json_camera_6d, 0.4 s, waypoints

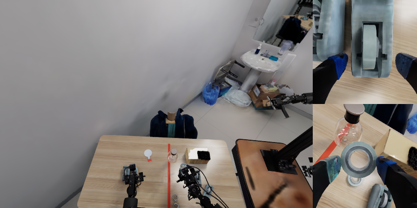R 197 454 1072, -14 -30 94, 90 -45 -1, 47. L -167 575 1164, -6 42 91, 98 -14 13, 66. Camera 1278, -1 -69 -73
{"right": {"position": [0.197, 0.454, 1.072], "rotation": [-0.423, -0.843, -0.333, 0.895, -0.445, -0.010], "gripper": 0.047}, "left": {"position": [-0.167, 0.575, 1.164], "rotation": [-0.183, -0.898, 0.401, 0.981, -0.142, 0.130], "gripper": 0.066}}

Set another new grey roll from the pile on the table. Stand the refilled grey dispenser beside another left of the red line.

{"right": {"position": [0.179, 0.442, 1.051], "rotation": [-0.548, -0.643, -0.534, 0.796, -0.598, -0.097], "gripper": 0.004}, "left": {"position": [-0.156, 0.534, 1.118], "rotation": [-0.095, -0.928, 0.360, 0.995, -0.094, 0.020], "gripper": 0.066}}
